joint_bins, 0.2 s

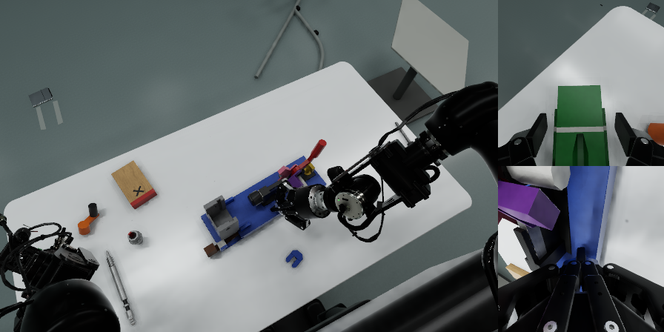R joints 81 -12 -28 95 60 -27 17, 357 -23 37, 41 39 -83, -88 -9 -47, 0. L joints -80 26 74 -45 -15 -8 9, 480 526 44, 42 38 -82, 67 -75 -1, 79. Camera 136 167 847, 40 -20 -89, -45 -89 0

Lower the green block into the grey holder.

128 128 128 128 128 128 128 0 135 126 127 140 127 123 128 232
